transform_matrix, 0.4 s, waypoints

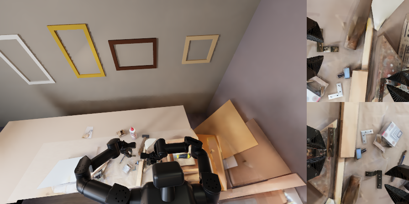R 311 117 69, 10 37 -92, 99 -8 7, 15. L 396 277 70, -1 -26 -97, -100 5 0, 28. Camera -49 58 1336, 66 -3 -75, -7 -100 -2
right matrix: 0.049 0.994 0.099 0.311 0.924 -0.083 0.373 0.117 0.379 0.074 -0.923 0.069; gripper: 0.015
left matrix: -0.047 -0.999 -0.014 0.396 -0.964 0.049 -0.260 0.277 0.261 0.002 -0.965 0.070; gripper: 0.028

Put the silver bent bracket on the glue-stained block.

right matrix: 0.050 0.994 0.100 0.311 0.926 -0.083 0.369 0.115 0.375 0.074 -0.924 0.059; gripper: 0.000
left matrix: -0.046 -0.999 -0.012 0.396 -0.965 0.048 -0.259 0.277 0.259 -0.001 -0.966 0.070; gripper: 0.027
